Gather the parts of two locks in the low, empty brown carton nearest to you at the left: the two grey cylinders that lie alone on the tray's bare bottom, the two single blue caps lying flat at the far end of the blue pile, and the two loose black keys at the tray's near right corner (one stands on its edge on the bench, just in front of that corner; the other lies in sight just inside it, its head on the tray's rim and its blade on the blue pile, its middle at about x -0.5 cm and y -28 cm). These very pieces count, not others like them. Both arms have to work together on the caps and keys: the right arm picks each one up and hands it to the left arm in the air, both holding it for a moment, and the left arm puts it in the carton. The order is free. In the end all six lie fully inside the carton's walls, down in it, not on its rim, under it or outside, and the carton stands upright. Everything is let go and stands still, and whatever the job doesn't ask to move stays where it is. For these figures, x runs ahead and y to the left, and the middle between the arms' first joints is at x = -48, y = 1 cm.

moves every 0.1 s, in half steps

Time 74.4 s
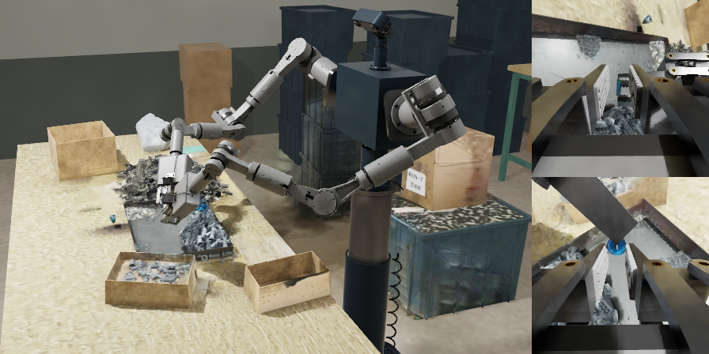C520 R430688674499566425404520518017e475652792 L428684671451566557500434575019e538650616

L504510509500502500495e502498484
L502506499498502501495
L499502498500500500495
L500500500500500500495
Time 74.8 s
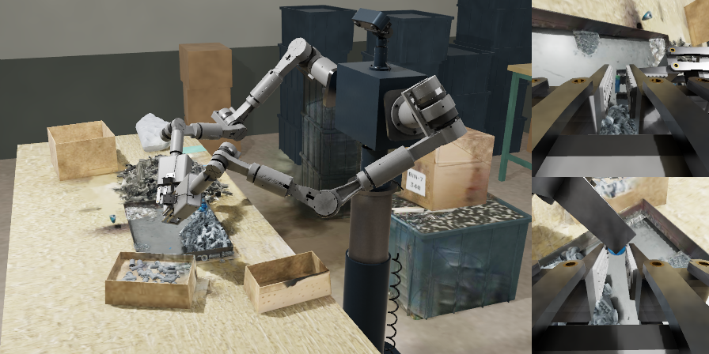C520 R430688674499566425404520518017e475652792 L428685672451566557500434575013e539650614

L500500500500500500495
L500500500500500500495
L500500500500500500495
hold
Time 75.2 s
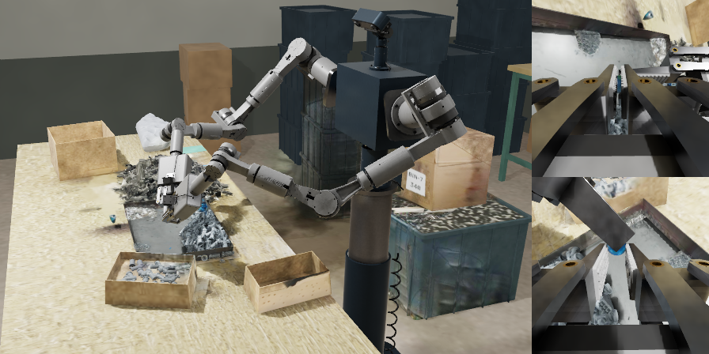C520 R431688674499566425404520518017e475652792 L428685671451566557500434575003e539650614

hold
hold
R500500500500500500519
R500500500500500500519 L500500500500500500507
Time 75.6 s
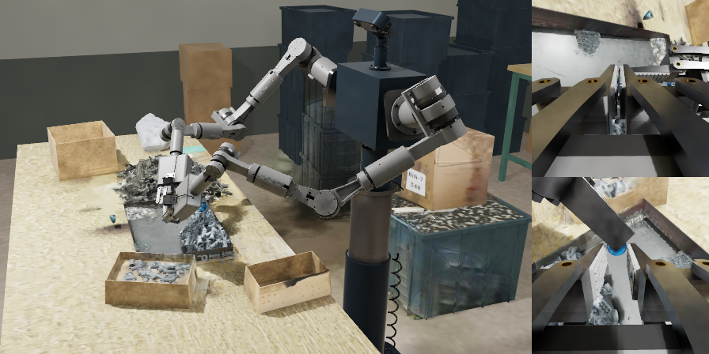C520 R431688674499566425404520518025e475652792 L428685671451566557500434575001e539650614

R500500500500500500515 L500500500500500500507
R500500500500500500505
hold
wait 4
R498492511
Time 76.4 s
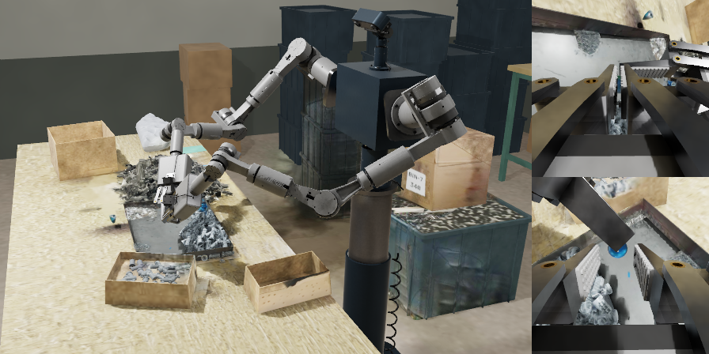C520 R431687674499566425404520518034e475652793 L428685671451566557500434575003e539650614

R501482523
R504478548506504498500 L509492490
R505478569511508496500 L520482479499500498500
R509488593521516494500 L543482457498498494500
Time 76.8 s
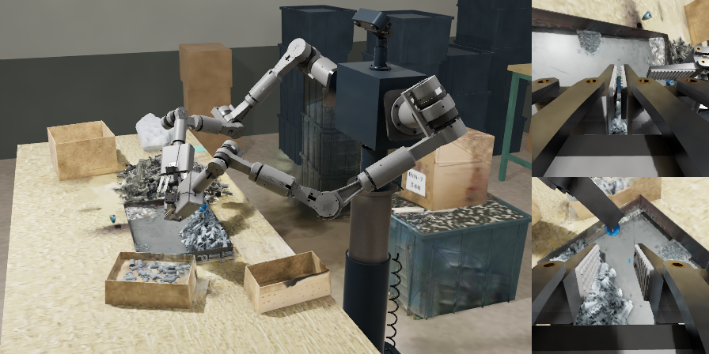C520 R432682685498570429405522524034e473651799 L431683669452567557500435576003e541650611

R513498611529524491500 L565484440496496491500
R519506621534528489500 L587496425494494485500e545518433
R522512627538530487500 L601504418493492481500e550518431
R522512629539530489500 L609512410490492480500
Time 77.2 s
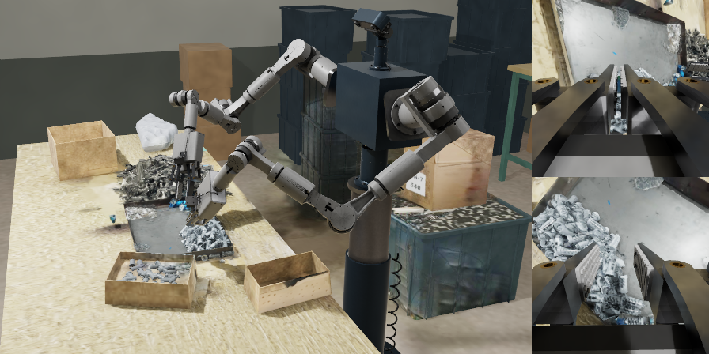C520 R437684711493587451416521550034e469649808 L450682653458574552488439578003e549654598

R522512629540530487500 L611512410492492480500
R522512627540530487500e491488510 L611512410491492478500
R521512625538530487500e494492507 L610512412491492478500
R524516615535528486500 L610512412492492480500
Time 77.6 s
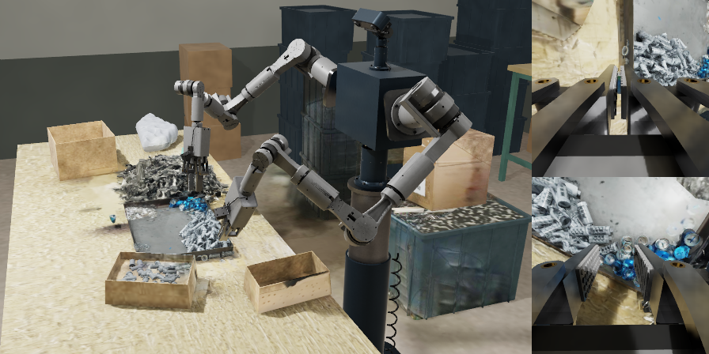C520 R443688739495598480432511572034e467647812 L474684635468584545474447581002e560656587

R522520612534528489500 L611512410492490480500e555510459
R516532586527522492500 L606512414492490480500e553508464
R511542562519514493500 L602510419493492481500
R507546534511508496500 L583508433493494483500
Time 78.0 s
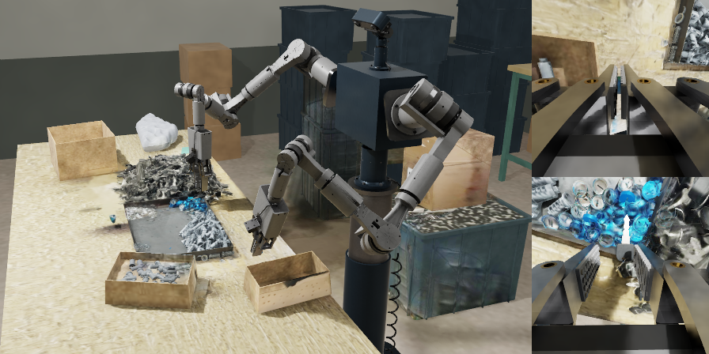C520 R445694754499600498443501582034e467647815 L497687618479590538462457582002e571657578

R503544514 L565506447495494487500
R503526503 L534504472498498494500
R503508503 L510502492
hold
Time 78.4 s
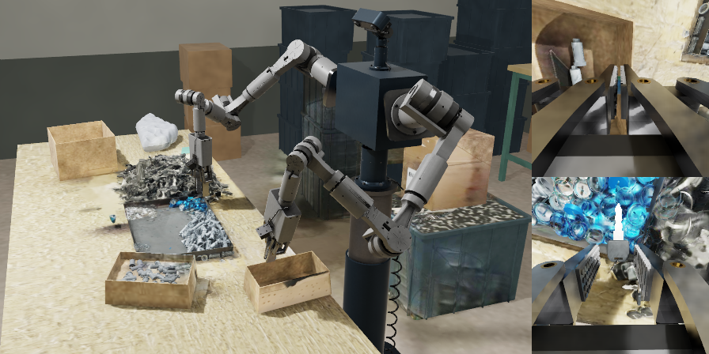C520 R446699756500600499444500583034e469649817 L503687613482591536459459582002e575656575

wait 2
R500502500
R500504500
R500504500
R500504500
R500506500
R500506500
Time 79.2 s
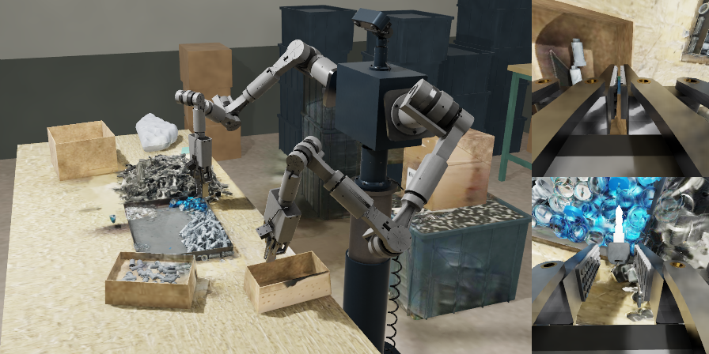C520 R446700756499600499444500583034e469649817 L503687613482591536459459582002e575656575

R500506500
R500504500
R500504500500502500500
R500506500
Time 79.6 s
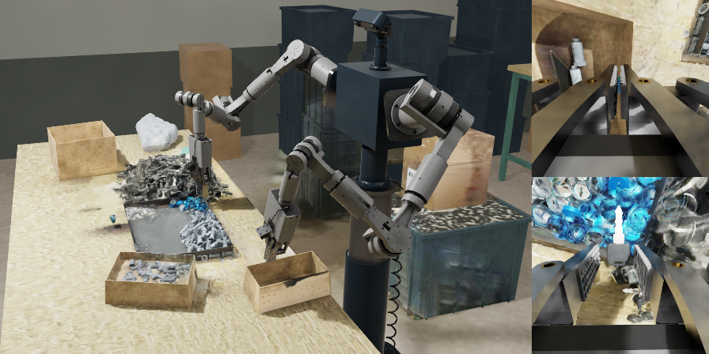C520 R445701756499600499444500583034e469650817 L503687613482591536459459582002e575656575

R500506500
R500506500
R501506502
R500500500
R500500500
R501500502
R500498500
R500498500
R500498500500500500495 L500516500
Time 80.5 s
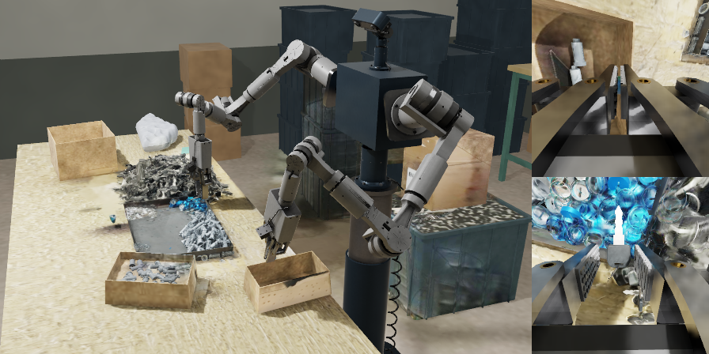C520 R445701756499600499444500583034e470650817 L503688613482591536459459582002e576657575

R500500500500500500495 L503532501
R500500500500500500495 L504554500
R500500500500500500494 L504568500
R500500500500500500494 L505566502
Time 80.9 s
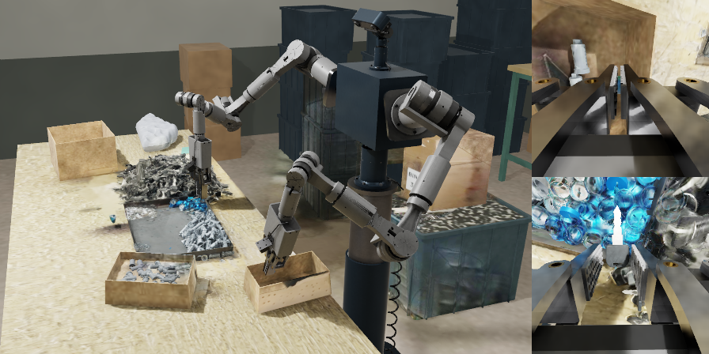C520 R445701756499600499445500583026e470650817 L503699613481591536459459582002e580660577

R500500500500500500494 L504556500
R500500500500500500494 L503538501
R500500500500500500494 L504526500
R500500500500500500494 L502512499499498498516
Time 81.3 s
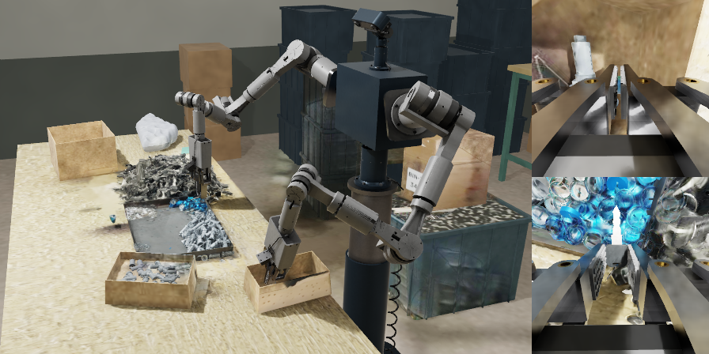C520 R445701756499600499444500583021e470650817 L503706613482591536459459582003e583663579

R502500499500500500494 L500502500500498500516
R500500500500500500507 L500500500500500500513
hold
hold
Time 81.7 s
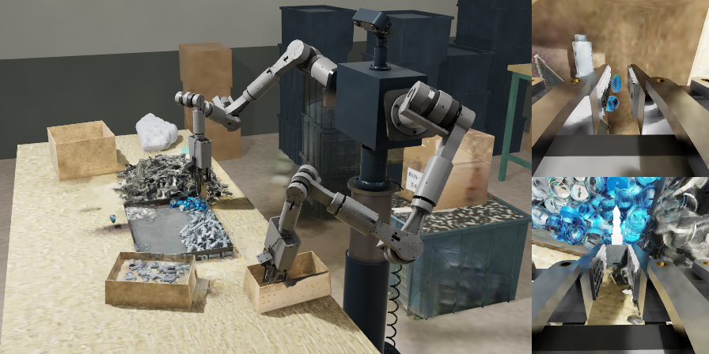C520 R445701756499600499444500583021e469650817 L503706613482591536458459581016e583663579

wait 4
R500490500 L503484497
R500480500 L503470492
R496464484494500500500 L501438491
R493452466490502502500 L501410491
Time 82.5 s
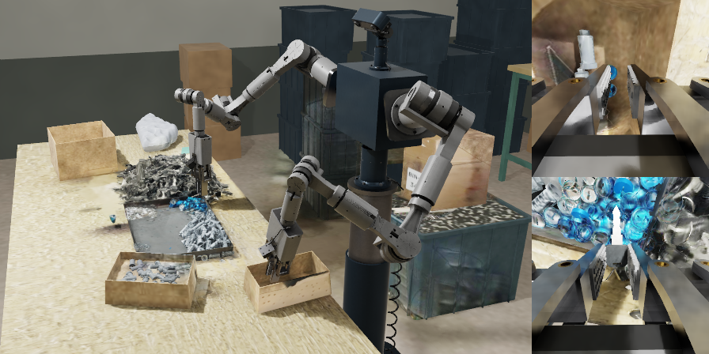C520 R445697754500600497445502583021e469649816 L505697612483592536458460582016e580660577

R486452432479504502500 L474410510500502506500e446478500
R480454400469504503500 L453422527502504510500e437482516
R478468378461506505500 L419450557507506517500
R477482363457506504500 L394476574508506520500
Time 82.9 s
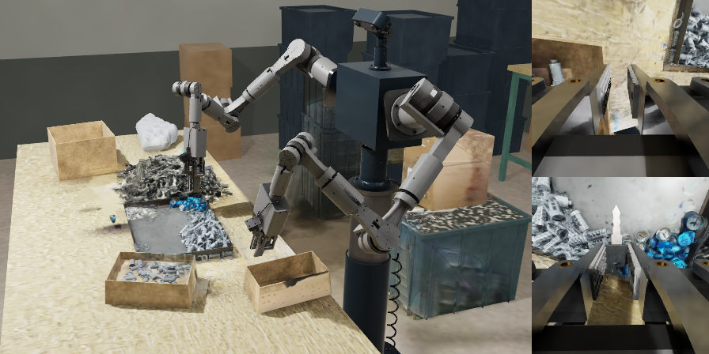C520 R441688732496596473447521582021e470650808 L492684619475589539464454581016e568656580

R478494361456506502500 L388488582508508520500
R478500361456504502500e548546453 L385486584508510520500
R480500360456504502500e555546448 L385484584508508520507
R481500359456506502500 L385480584509508522507
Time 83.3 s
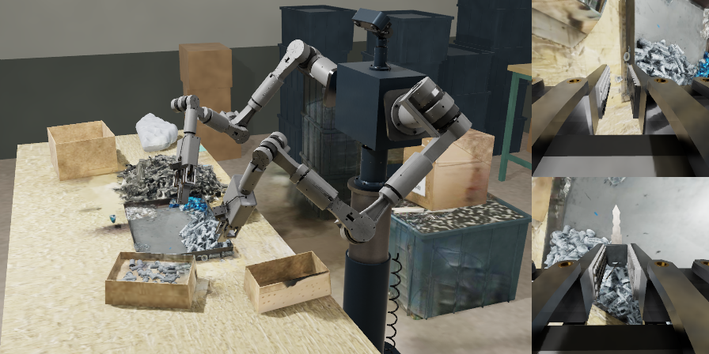C520 R435686701491581442449546573021e478658799 L467681636464581546477444580019e556656591

R482502365456506502500 L385478584509510522506e442490566
R481502370458506502500 L385478584509508522500e441486568
R487502396468504500500 L385476586509508522500
R491502417475504501500 L386480583508508520500
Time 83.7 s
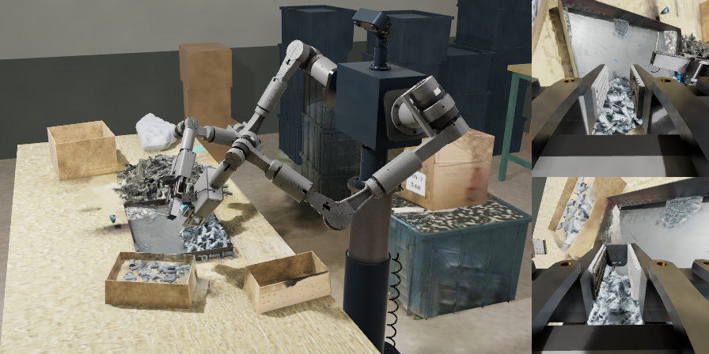C520 R430686676487562423450563559021e487663790 L442677653454571554492437577021e545652603

R494502457487502501500 L401496577507506517500
R503502490 L416512571504506511500
L442522555502504506500
L464530540
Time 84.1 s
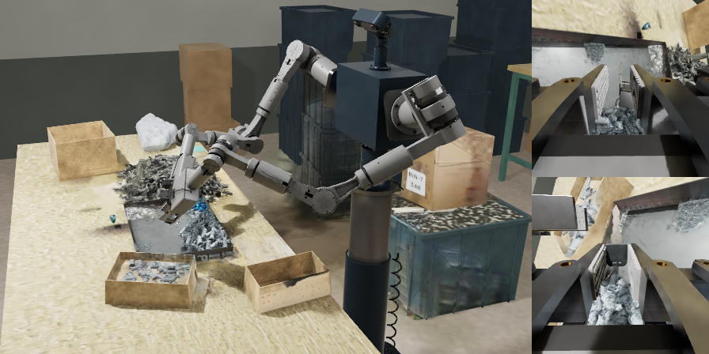C520 R431687673487560421451565557021e489663788 L426680666451566557499434575021e537647613

Re492498512 L485518521
Re492498512 L498504507
hold
hold
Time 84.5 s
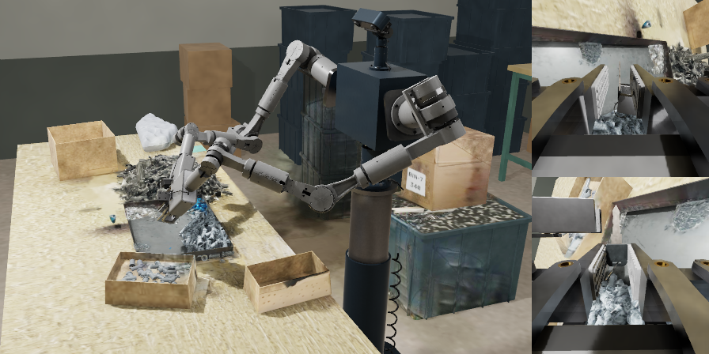C520 R430687674487560421451565557021e488663789 L425681668451566557500434575021e536647615

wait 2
L498506505
L495510509
L492514512
L491514514
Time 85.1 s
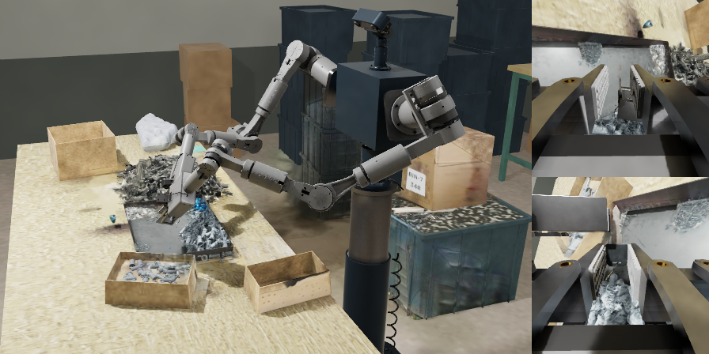C520 R431688674487560421451565557021e488663789 L424683669451566557499434575021e536646616

L491514514
L492512512
L494508507500500500495e498492490
L499504503500500500495e500494483
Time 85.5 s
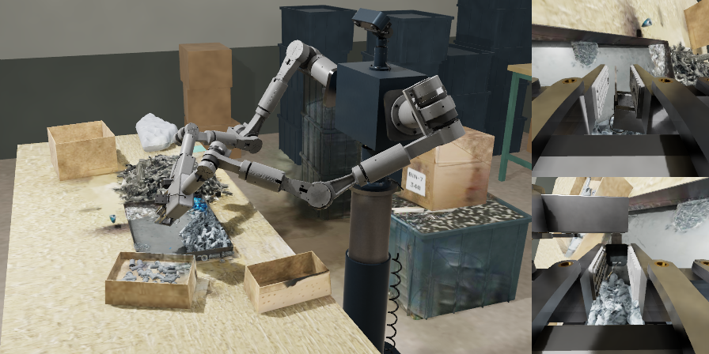C520 R431688674487560421451565557021e488663789 L423685672451566558500434575019e535645617

L501502497498500501495
L499502498500500500494
L500500500500500500494
L500500500500500500495
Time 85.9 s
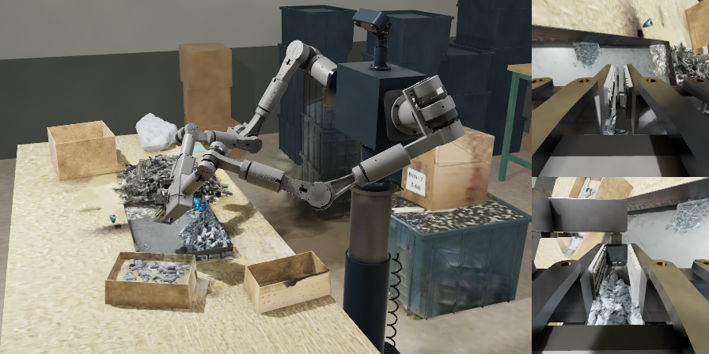C520 R431687674487560421451565557021e488663789 L422685672451566557500434575008e535645616

L500500500500500500495
L500500500500500500495
hold
hold
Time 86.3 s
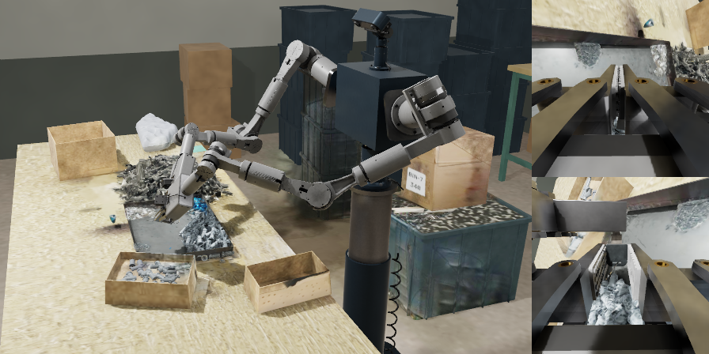C520 R431687674487560421451565557021e488663789 L422685671451566557500435576001e535645616

hold
R500502500500500500514
R500500500500500500511
R500500500500500500508
hold
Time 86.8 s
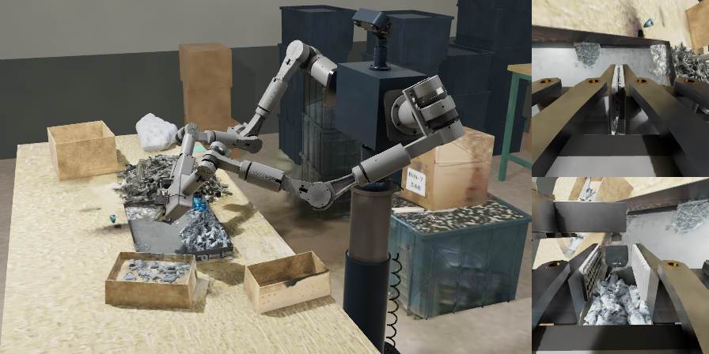C520 R431687674487560421451565557030e488663790 L422685671451566557500434575001e535645616

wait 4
R503490512
R503482525
R510478552504500500500 L509492490
R517480577513498499500 L521482481
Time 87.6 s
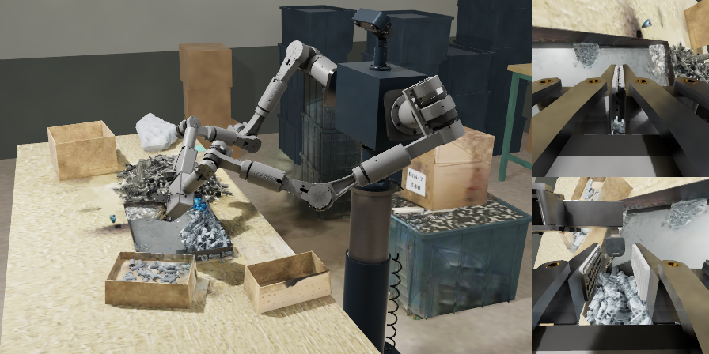C520 R433683681488562422450564559030e487663794 L424684671451566557500434575001e536646614

R520490602522496500495 L548480464498498494500
R524498617528496500495 L573484450494496491500
R531506628533496498495 L594496438493494488500e549530434
R532510631536496499494 L613506432491494482500e555530433
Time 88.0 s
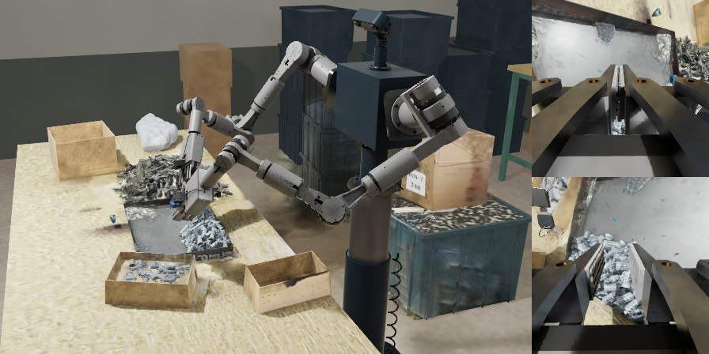C520 R439683706492577437450551570024e481661806 L441681660455572553492437577001e544651604

R532510631536494499495 L622512429488494481500
R535510632536494499500 L622512433491492482500
R533510633538494498500 L622512433491492482500
R533510633538494498500e479480540 L624512432490492480500
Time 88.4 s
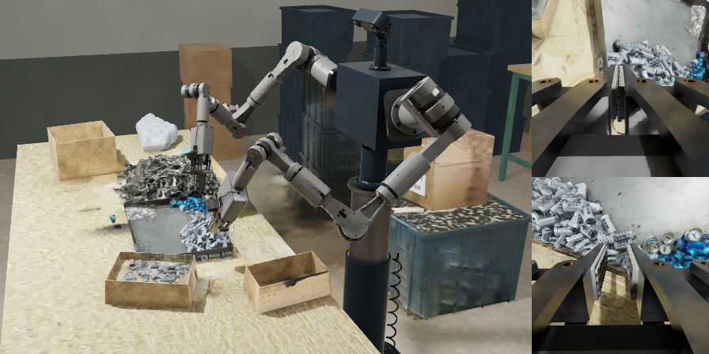C520 R447686735496592461447531579019e475656817 L467683646463581545479446581001e556656593

R532510631536494499500e485482538 L624512432490492480500
R535510628536494499500 L622510433491494482500
R532514627536496499500 L623510430491494482500
R532518621534496500500 L623512430490492480500e557516471
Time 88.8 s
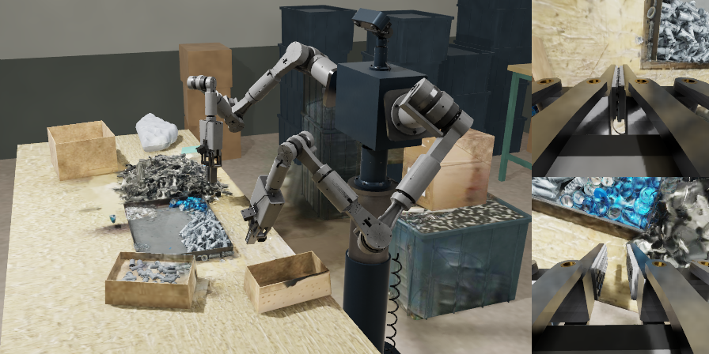C520 R455689761498599487444510582019e472653826 L494686632474589537467456583001e568659583

R526532593527496498500 L620512434491492482500e556516478
R518542568519496499500 L614510440492494484500
R511546539510498498500 L594508450492494486500
R505546517 L573506461495494487500
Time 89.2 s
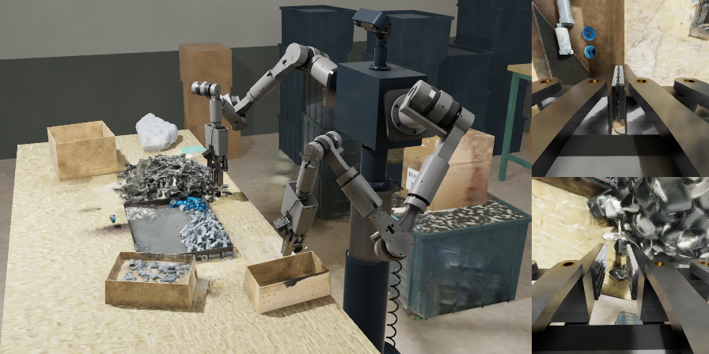C520 R458697774499600498442501582019e475654833 L516688621484594531459465584001e578661579

R503526507 L537504479498498494500
R501508504 L508500493
hold
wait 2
R502510499500496500500
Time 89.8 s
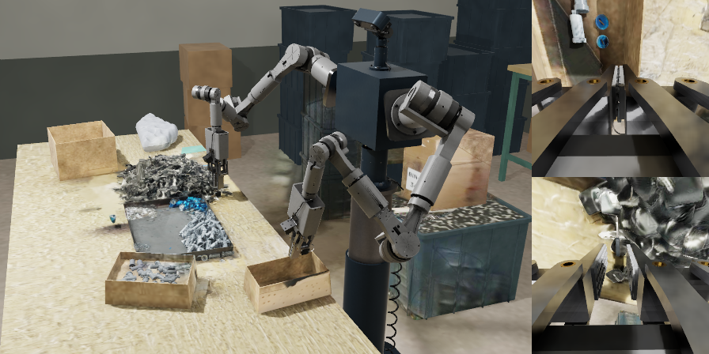C520 R459700774500600499442501581019e476655834 L519688619485594530457466584001e581661577

R502520499503494501500
R503522501
R503520501
R500512500
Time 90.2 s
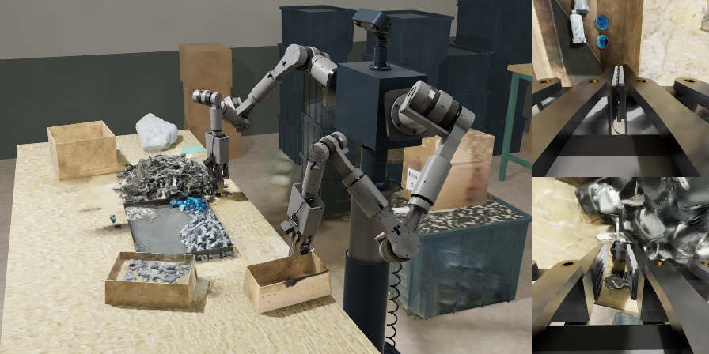C520 R459704774499600500440500580019e477656835 L519688619485594530457466584001e581661577

R500504500
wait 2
R500502500
R500504500
R500506500
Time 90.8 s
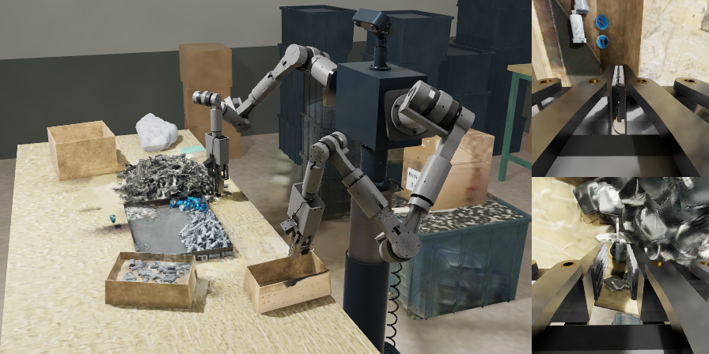C520 R459704774499600500440500580019e478656835 L519688619485594530457466584001e581661577

R500506500
R500504500
R500504500e496492512
R500506500e494490513
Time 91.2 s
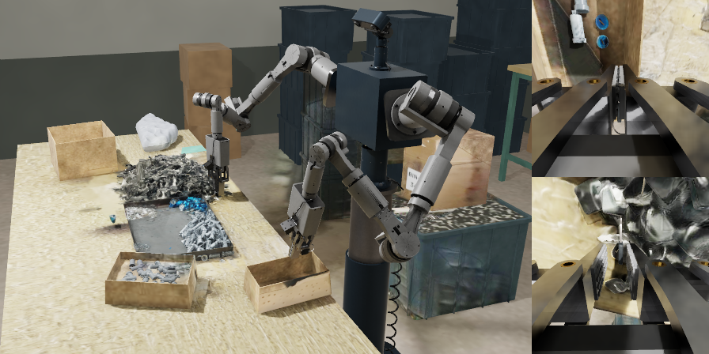C520 R459706774500600500440500580019e478656836 L519688619485594530457466584001e581661577

R500506504
R501504502
R500504500
R500506500
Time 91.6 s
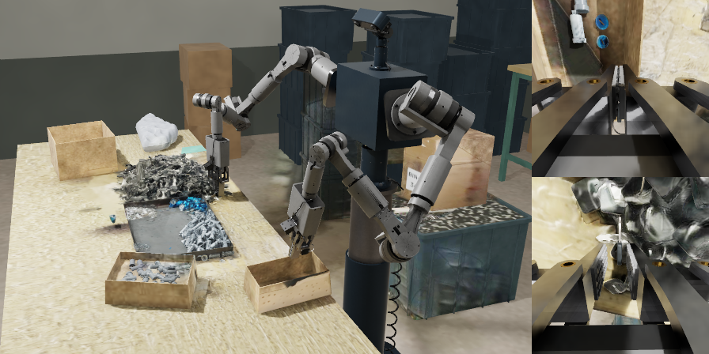C520 R459706774499600500440500580019e477655836 L519688619485594530457466584001e581661577

R500506500
R500500500
R500500500
hold
R500500500
R502498499
R502496499
hold
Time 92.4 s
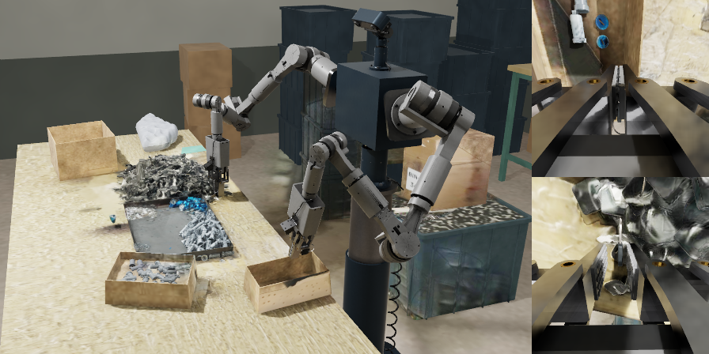C520 R459706774499600500440500580019e477655836 L519688619485594530457466584001e581661577

hold
hold
R500500500500500500495 L500518500
R500500500500500500495 L500534500
R499500503500500500494 L504552500
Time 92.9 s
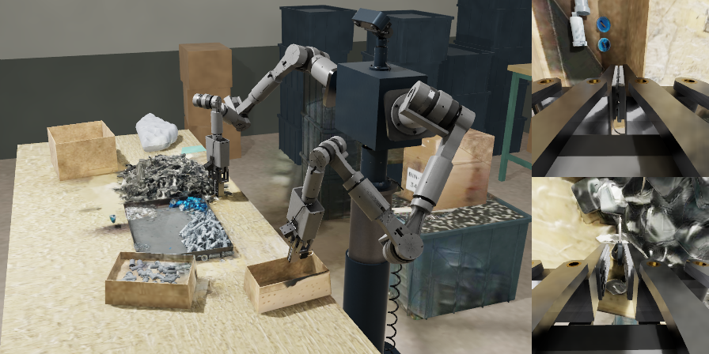C520 R459706774500600500440500580014e477655837 L518692618484594530458466584001e584662578

R499502503500500500495 L504566500
R496502501500500500495 L504564500
R497502503500500500495e494490513 L504556500
R499502503500500500495e494488513 L503538501
